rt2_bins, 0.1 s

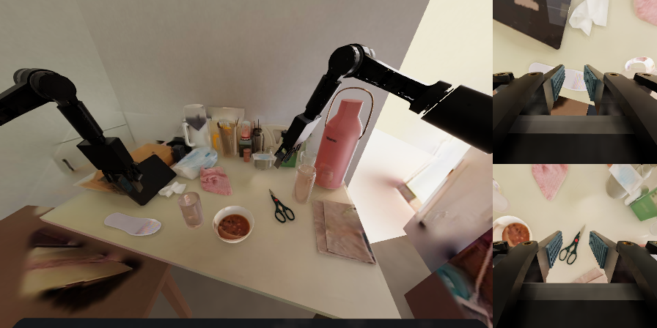R 620 -131 232, 30 23 -93, 70 -72 4, 43. L 546 420 168, 18 0 -98, 3 -100 0, 30. Base. Camera 103 0 547, 85 1 -53, 0 -100 -1

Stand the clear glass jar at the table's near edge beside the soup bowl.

0 134 106 129 124 131 126 103 128 128 128 128 128 128 162 128 128 128
